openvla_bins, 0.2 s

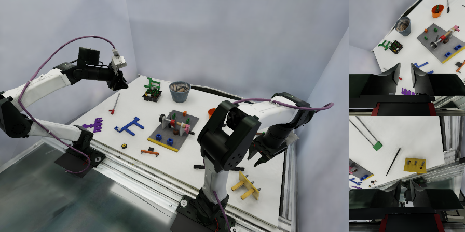R 292 159 656, -1 69 73, 48 64 -60, 27. L -239 -161 875, 73 -4 68, 43 80 -42, 32. Camera 692, -1 -77 -63

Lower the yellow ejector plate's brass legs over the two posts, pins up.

137 141 128 109 123 143 79 128 128 128 128 128 128 95
